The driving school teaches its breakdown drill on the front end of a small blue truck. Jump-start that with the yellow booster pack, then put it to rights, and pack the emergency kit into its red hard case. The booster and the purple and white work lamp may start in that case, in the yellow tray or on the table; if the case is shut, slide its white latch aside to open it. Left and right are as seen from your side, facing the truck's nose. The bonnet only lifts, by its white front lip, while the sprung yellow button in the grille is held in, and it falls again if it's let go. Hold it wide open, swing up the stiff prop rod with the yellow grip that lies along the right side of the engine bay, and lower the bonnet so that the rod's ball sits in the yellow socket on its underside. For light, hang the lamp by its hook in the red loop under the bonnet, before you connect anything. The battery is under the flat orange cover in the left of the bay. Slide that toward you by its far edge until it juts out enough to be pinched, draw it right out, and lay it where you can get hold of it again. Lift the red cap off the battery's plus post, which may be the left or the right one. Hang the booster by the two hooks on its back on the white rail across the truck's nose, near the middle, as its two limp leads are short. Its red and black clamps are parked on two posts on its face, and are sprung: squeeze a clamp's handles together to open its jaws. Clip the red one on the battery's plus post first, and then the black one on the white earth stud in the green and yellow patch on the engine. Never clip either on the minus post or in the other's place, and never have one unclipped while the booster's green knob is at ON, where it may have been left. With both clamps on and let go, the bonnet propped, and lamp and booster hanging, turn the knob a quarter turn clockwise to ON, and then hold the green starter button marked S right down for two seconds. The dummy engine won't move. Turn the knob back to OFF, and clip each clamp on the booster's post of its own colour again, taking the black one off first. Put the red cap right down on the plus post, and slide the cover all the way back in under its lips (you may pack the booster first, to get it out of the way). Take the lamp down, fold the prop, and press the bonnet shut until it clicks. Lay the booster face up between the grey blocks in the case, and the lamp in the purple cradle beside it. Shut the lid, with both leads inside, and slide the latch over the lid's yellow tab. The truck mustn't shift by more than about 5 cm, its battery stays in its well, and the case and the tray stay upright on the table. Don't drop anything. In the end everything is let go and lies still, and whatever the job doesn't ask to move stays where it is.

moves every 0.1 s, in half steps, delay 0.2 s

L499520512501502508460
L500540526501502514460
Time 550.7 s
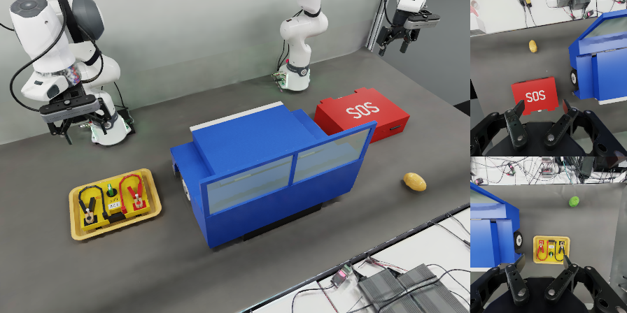C545 R398651417501600499409501459084e354601528 L641649525498600498404498472085e597600634

L499562540499504522460
L498574552498506528460
L496578562496506530460
L492554553495504522460
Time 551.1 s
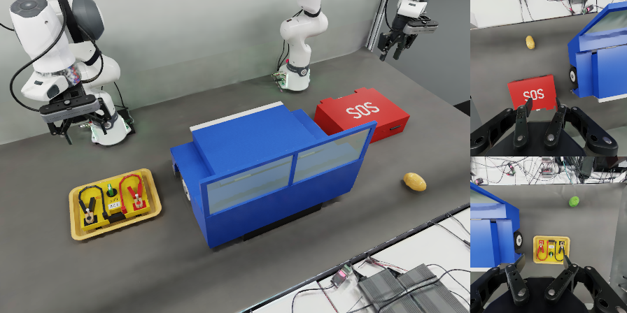C545 R398651417501600499409501459084e354601528 L641655527492600500404492473049e597600634

L484548557491504521467
L476546562489504519482
L473554570487504519495
L476540562489504515500
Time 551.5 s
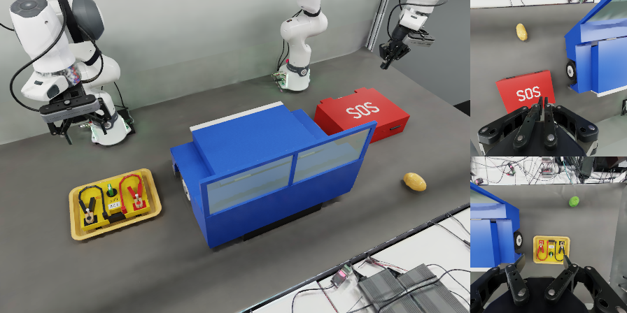C545 R398651417501600499409501459084e354601528 L642666534480598501405481474003e598599637

L476544564489502513500
L474548564489502513500
L473556568489502515500
L476544558489500511500
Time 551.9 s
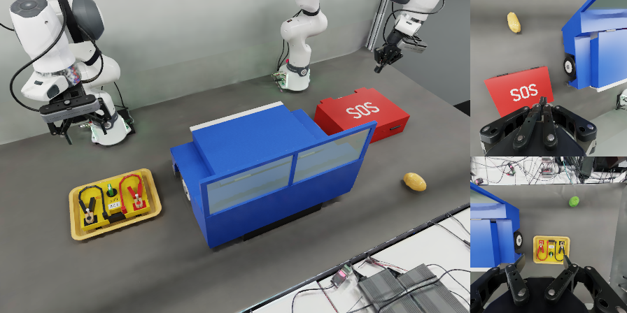C545 R398651417501600499409501459084e354601528 L640674541473596500407473476000e596598642

L478546558491500509500
L478548560490498507500
L476556566490498507500
L478540554490498507500
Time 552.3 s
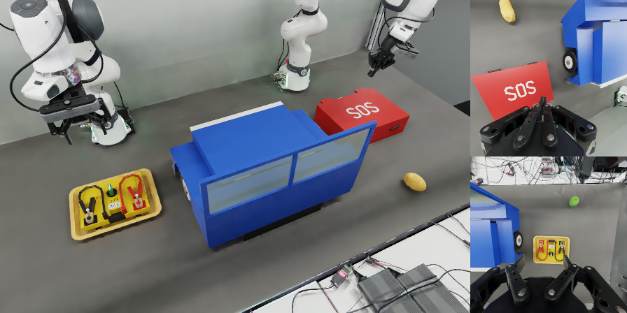C545 R398651417501600499409501459084e354601528 L639684549468595499408468476000e595597647

L480544555490498505500
L482546557490498505500
L482556563490498503500
L481542551490498503500
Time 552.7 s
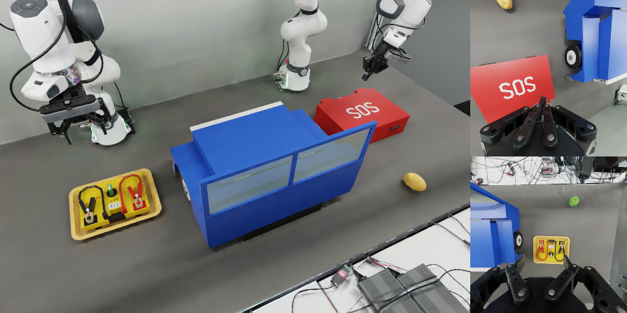C545 R398651417501600499409501459084e354601528 L637693556465594498409466476000e593597651

L484544553492496501500
L484546555492496501500
L486554561494496500500
L487540551494496500500
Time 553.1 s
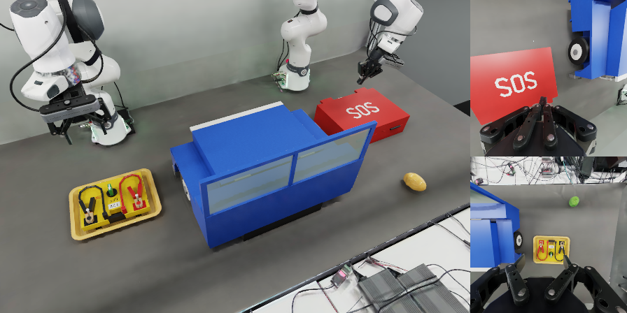C545 R398651417501600499409501459084e354601528 L637702563464593498410465475000e592596654

L490542555494496498500
L492544557496496494500
L492552565496494494500
L492538555496496494500
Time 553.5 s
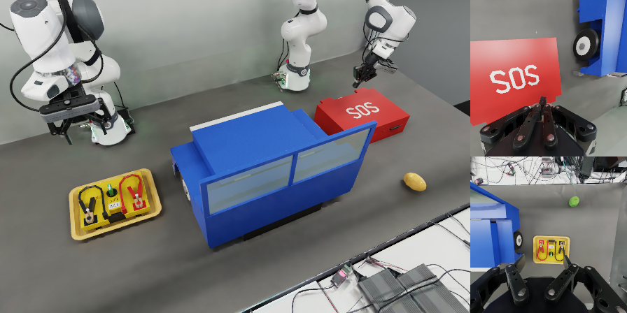C545 R398651417501600499409501459084e354601528 L636711570464593498411465472000e592596655

L494540561497496492500
L494542565499496490500
L495550575501496488500
L496536564501498490500
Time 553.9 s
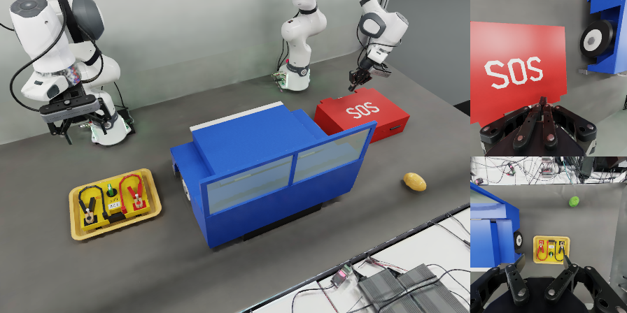C545 R398651417501600499409501459084e354601528 L635720577465594498411466468000e591596657

L494536567501496490500
L496532562501496488500
L496532562501496488500
L496526558501494488500
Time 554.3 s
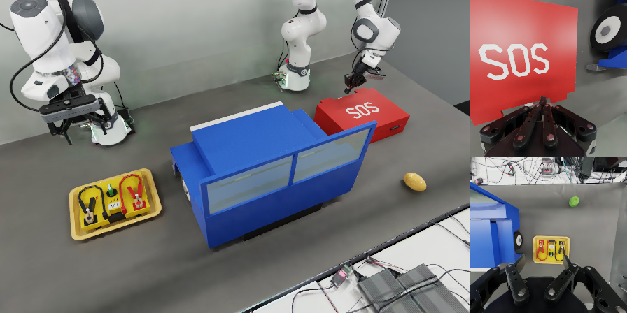C545 R398651417501600499409501459084e354601528 L634729585467595499411469466000e591596658

L496518552501494488500
L497512544501496490500
L499506538499496490500
L500502532499496490500
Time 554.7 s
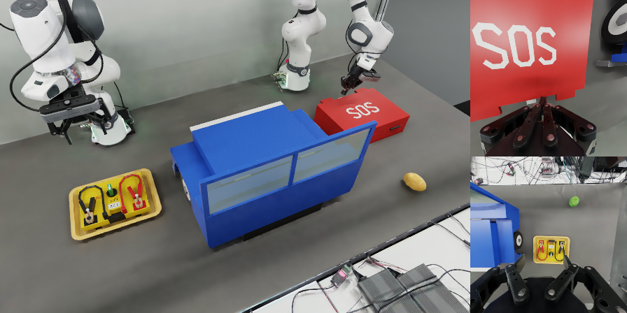C545 R398651417501600499409501459084e354601528 L633735591470595501411472463000e590596658

L500500530499496490500
L500498528499496490500
L500498528499496490500
L500498528499496492500
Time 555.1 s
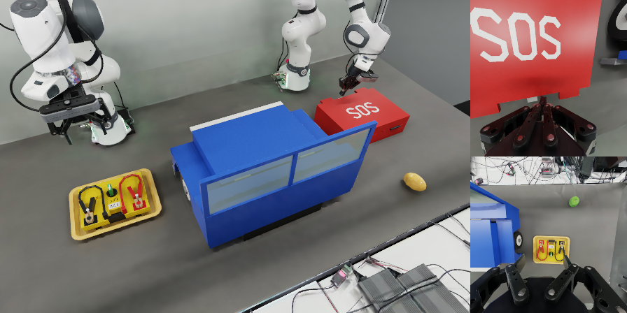C545 R398651417501600499409501459084e354601528 L633738594471596501411474462000e590596659

L500494524499498492500
L501490518497498492500
L503486514497498492500
L503486514497500492500
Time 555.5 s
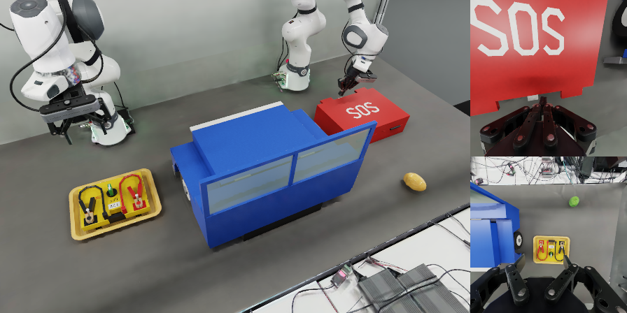C545 R398651417501600499409501459084e354601528 L633740596472596502412475461000e590596659

L503484514497500492500
L503484514497500492500
L501484510498498494500
L500486504
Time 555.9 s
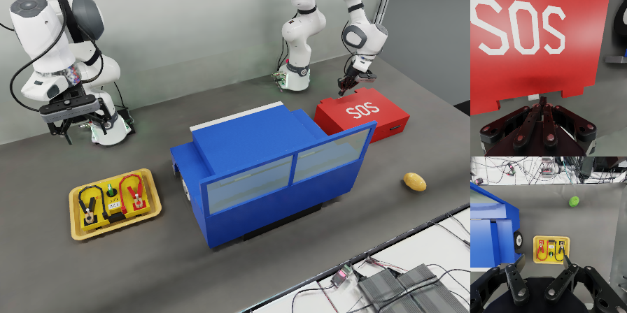C545 R398651417501600499409501459084e354601528 L633740597473596502411476461000e589596660

L500490500
L500494498
hold
hold
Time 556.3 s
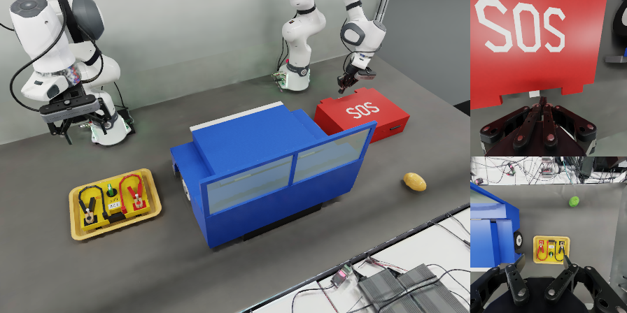C545 R398651417501600499409501459084e354601528 L633738598475597500411478460000e586597664

L502504498
L502504500
L504504500
L504504500
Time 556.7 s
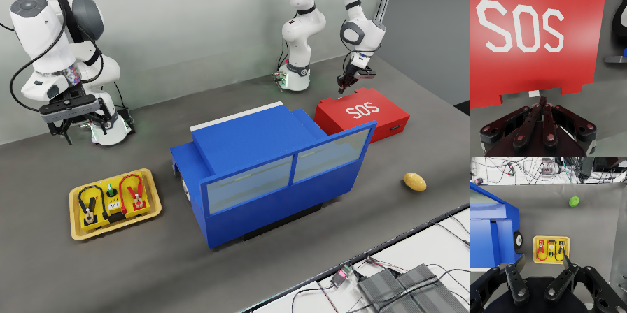C545 R398651417501600499409501459084e354601528 L633738598476597500411478460000e586597664

L504504500
L502504498
L502504498
L502504498
L502504498
L502504498
L502502498
L504502498
L504500496
L504500496
hold
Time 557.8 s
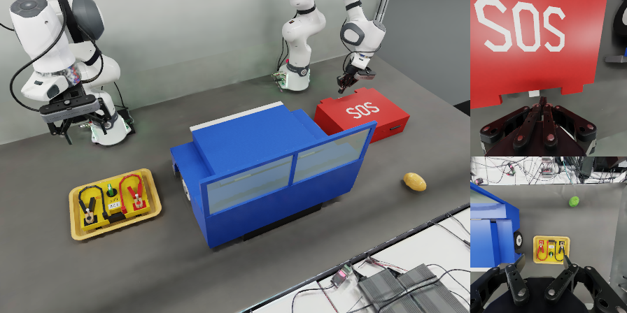C545 R398651417501600499409501459084e354601528 L633738599475597501411478460000e586597664

hold
hold
hold
L490516501
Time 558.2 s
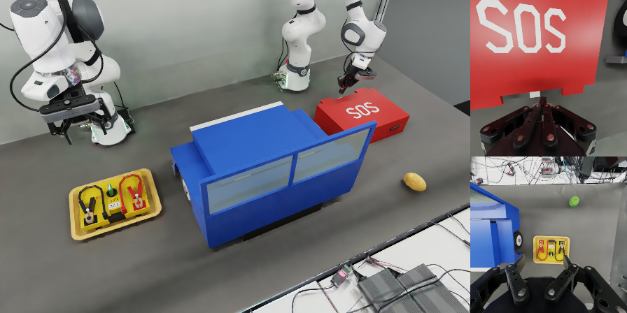C545 R398651417501600499409501459084e354601528 L633738598475597501411478460000e587596663

L482532501
L476548502
L468560502498498500500
L468560500
L470554498
L478544497
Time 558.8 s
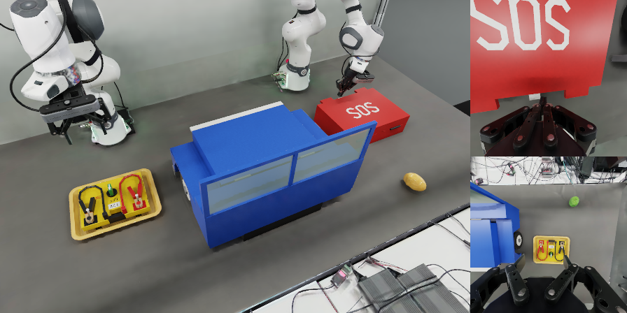C545 R398651417501600499409501459084e354601528 L632744599477597502411480460000e589596659

L482536497496498504500
L486524497494498504500
L486514497494498502500
L494506498494498502500
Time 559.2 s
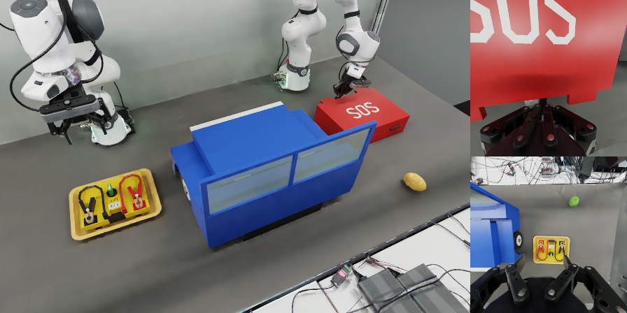C545 R398651417501600499409501459084e354601528 L631750599477597503411480460000e593596654

L500502500494498502500
L508502503494498502500
L512502505494498502500
L517502507494498502500
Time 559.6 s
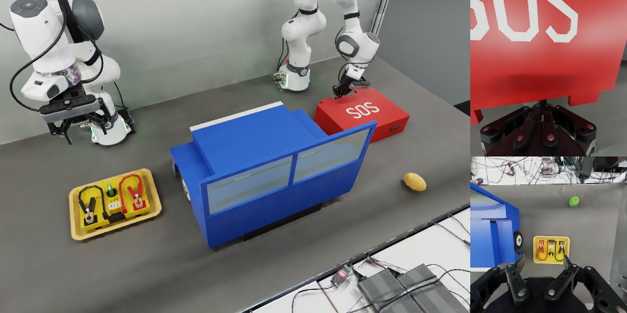C545 R398651417501600499409501459084e354601528 L630751599476597503411479460000e594596652

L521502509
L523502509
L525502510
L521502509
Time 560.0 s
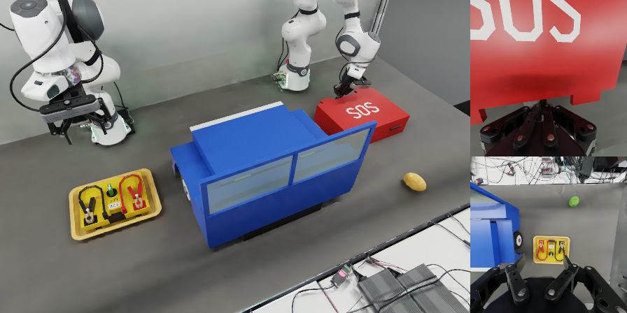C545 R398651417501600499409501459084e354601528 L632751600476597502411479460000e594597652

L517502507
L512502505
L510502505
L508502505
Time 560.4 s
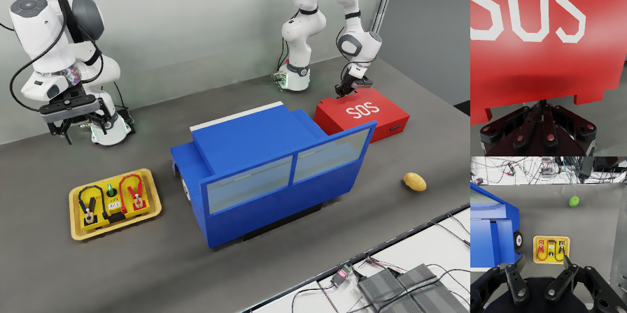C545 R398651417501600499409501459084e354601528 L634751601476597501411478460000e595597652

L504502504
hold
hold
L496500498
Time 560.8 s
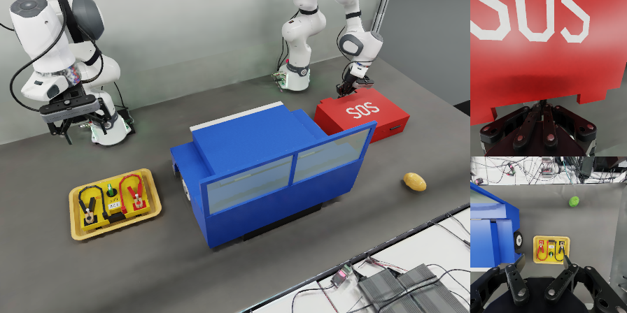C545 R398651417501600499409501459084e354601528 L635752601476597501411478460000e596597652

L496500496
L496500496
L498498496
L498498498
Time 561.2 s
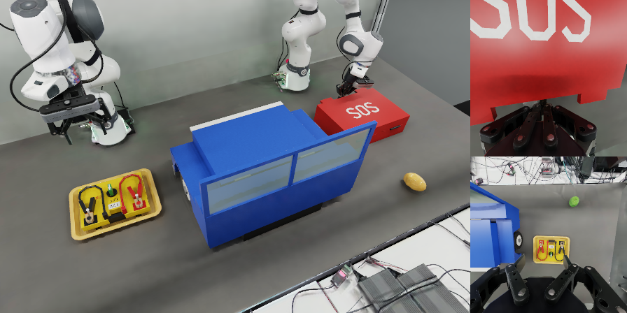C545 R398651417501600499409501459084e354601528 L635752602475597501411477460000e596597652

L498498498
L498498498
L498498498
L498498498
L498498498
L498498498
L498498498
L498498498
L498498498
L498498498
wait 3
L506498502
L514498505
L519498509
L519500509
L521500515
L525500516
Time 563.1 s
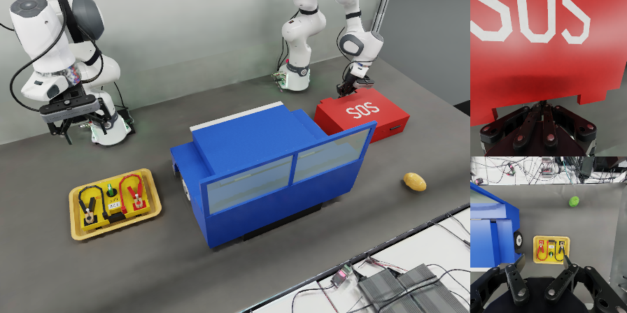C545 R398651417501600499409501459084e354601528 L635752601475597500411477460000e596597652

L531500518
L533502520
L531502518
L525502516
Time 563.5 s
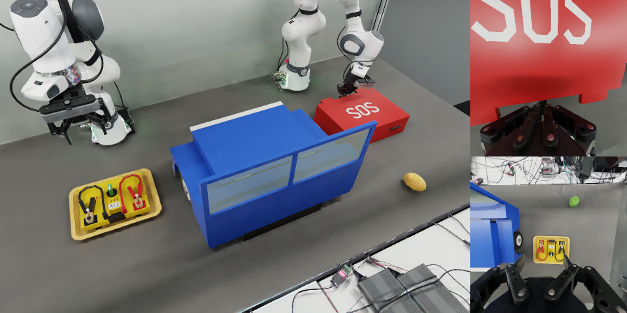C545 R398651417501600499409501459084e354601528 L637751601475597499411477460000e596597652

L521504515
L519504515
L517504515
L517504517
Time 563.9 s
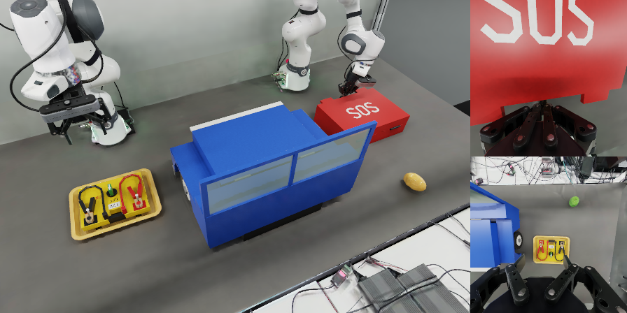C545 R398651417501600499409501459084e354601528 L638751602476597499411477460000e596597652

L515504515
L513506513
L509506511
L509508511
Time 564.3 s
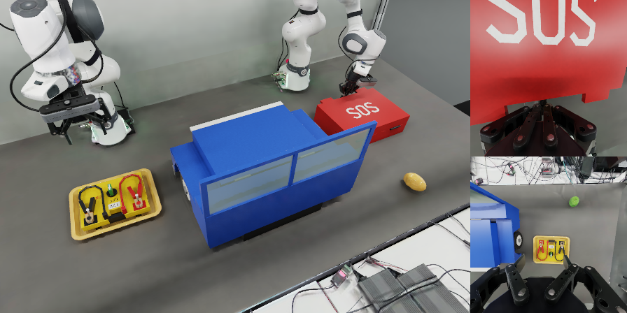C545 R398651417501600499409501459084e354601528 L639751602475597499412476459000e596597652

L509508511
L509508511
L505490512
L499472514
L505444518
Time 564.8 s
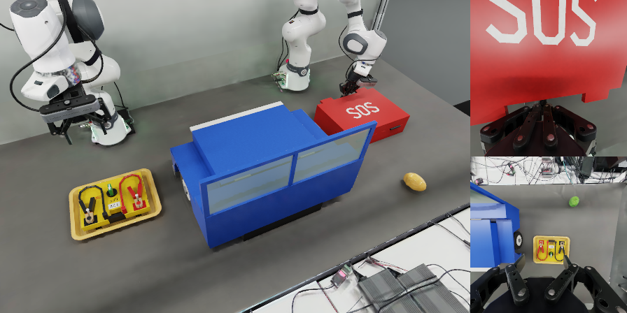C545 R398651417501600499409501459084e354601528 L639751602474597499412476460000e597597652

L509418519
L532398522501494486540
L544390523502492476540
L555412520502494472540
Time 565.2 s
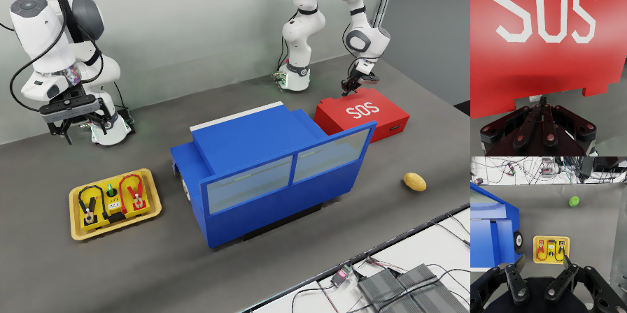C545 R398651417501600499409501459084e354601528 L642746605474596503411477461000e595597655

L553440516502496472540
L547466513504496476540
L539482507505496482540
L530488500505498484534
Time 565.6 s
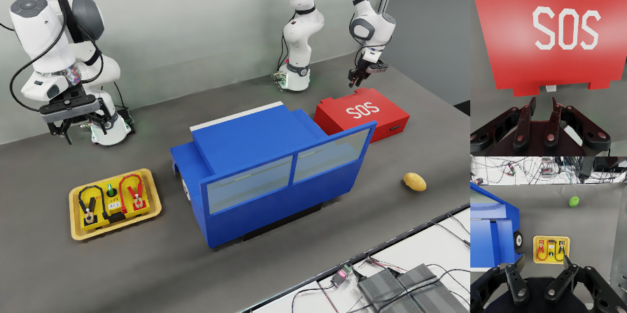C545 R398651417501600499409501459084e354601528 L653735609485599504409488459045e587596663

L526492492503498486522
L523496488503498488509
L519500487503498490500
L519502489503498492500
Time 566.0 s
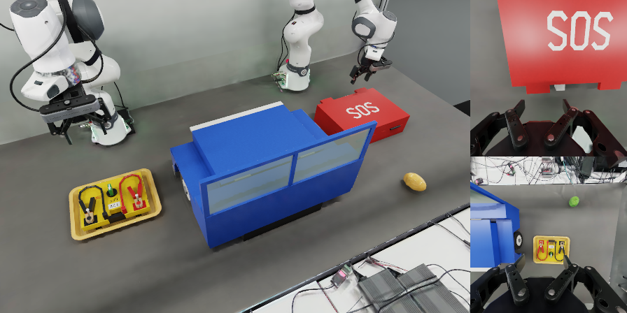C545 R398651417501600499409501459084e354601528 L659734611491599506409494459085e587597663

L519504487503498492500
L519506487503498492500
L517506487503498492500
L511506487504498494500
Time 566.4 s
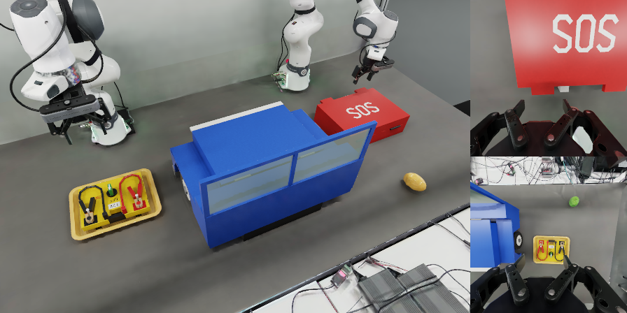C545 R398651417501600499409501459084e354601528 L662733611493600506409497459085e588596662

L505504488504498494500
L501502486
L499500486
L497500486
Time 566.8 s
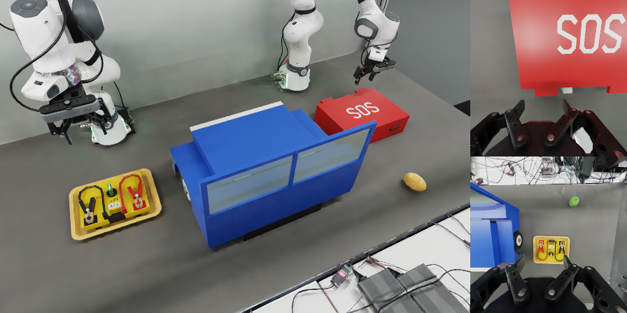C545 R398651417501600499409501459084e354601528 L664734611494600508409498459085e589596660

L497500486
L497500488
L496500494
L496502498
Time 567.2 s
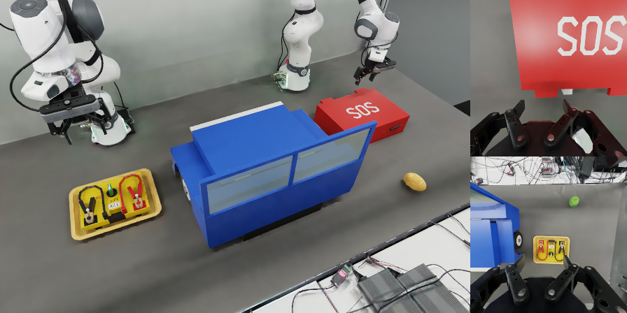C545 R398651417501600499409501459084e354601528 L664734610496600508409500458085e589596660

hold
hold
L496502502
L496502502
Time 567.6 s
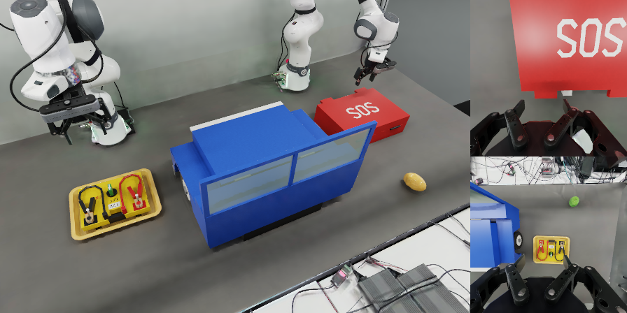C545 R398651417501600499409501459084e354601528 L664734609497600508409501458085e589596660

hold
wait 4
L500516500
L498532500
L498534502
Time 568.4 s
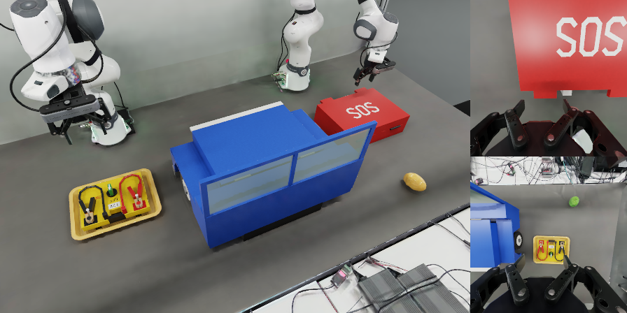C545 R398651417501600499409501459084e354601528 L664734610497600508409501458085e590596659

L498540504
L500538504
L502536504
L502526504
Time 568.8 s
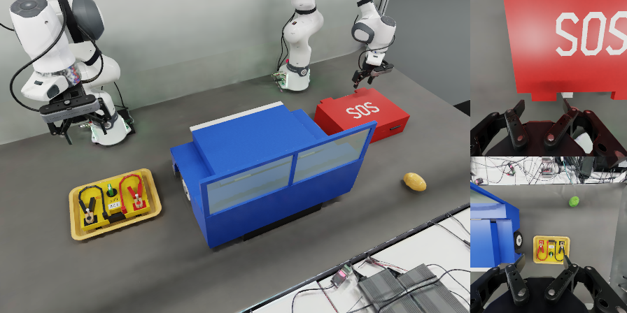C545 R398651417501600499409501459084e354601528 L663739610497600508409501458085e591596658

L502522502
L502520502
L502520502
L500522504
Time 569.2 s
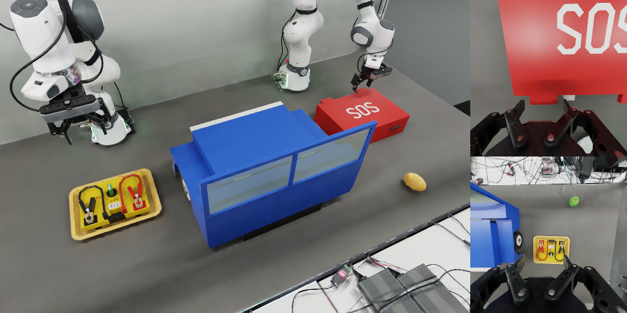C545 R398651417501600499409501459084e354601528 L663743610497600508409501458085e594596655

L500524504
L500520504
L502514502
L502508502
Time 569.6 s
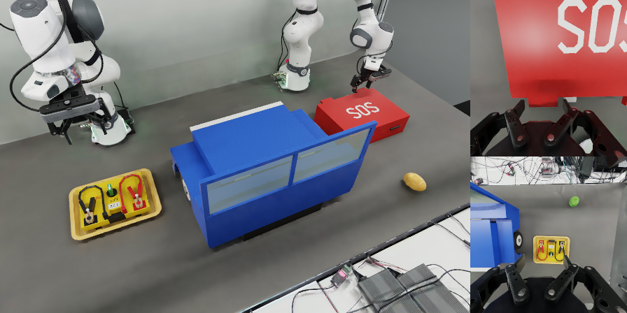C545 R398651417501600499409501459084e354601528 L663745610497600508409501458085e596597654

L502504500
hold
hold
hold
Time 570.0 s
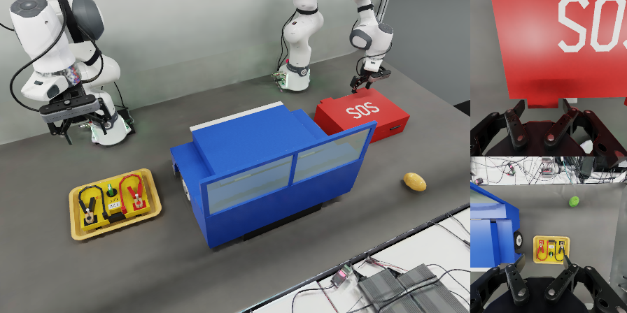C545 R398651417501600499409501459084e354601528 L663746610497600508409501458085e597597653

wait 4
L502500496
L502500496
L502498496
L502498496
hold
